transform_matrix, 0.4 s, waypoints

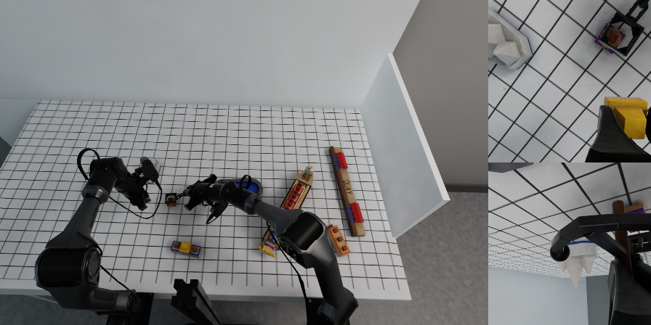R 356 151 93, 37 67 -65, -86 51 4, 9. L 309 287 133, 16 -13 -98, -81 -58 -5, 30. Camera -101 -35 988, 54 0 -84, 3 -100 2
right matrix: -0.354 -0.859 0.370 0.356 -0.543 0.511 0.666 0.151 -0.761 0.035 -0.648 0.093; gripper: 0.009
left matrix: 0.564 -0.811 0.158 0.309 -0.802 -0.583 -0.132 0.287 0.199 -0.053 -0.979 0.133; gripper: 0.030

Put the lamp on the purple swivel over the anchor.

right matrix: -0.350 -0.855 0.382 0.359 -0.544 0.517 0.660 0.153 -0.762 0.023 -0.647 0.089; gripper: 0.000
left matrix: 0.303 -0.948 0.095 0.328 -0.926 -0.316 -0.204 0.273 0.224 -0.026 -0.974 0.116; gripper: 0.019
